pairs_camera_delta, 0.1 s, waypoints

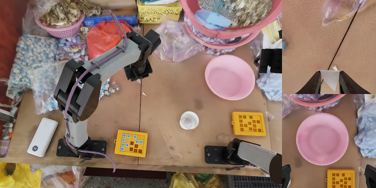R 411 -100 605, 2 -15 99, 100 4 -2, 90. L -15 -69 823, -2 34 94, 95 -29 13, 20. Camera 842, 0 -32 -95

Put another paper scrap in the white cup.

R: position x=+0 y=+0 z=+0 rotation rx=+0.0 ry=+0.0 rz=-0.1 | L: position x=-1 y=-2 z=-8 rotation rx=+0.6 ry=+0.8 rz=-0.5 grip=-4
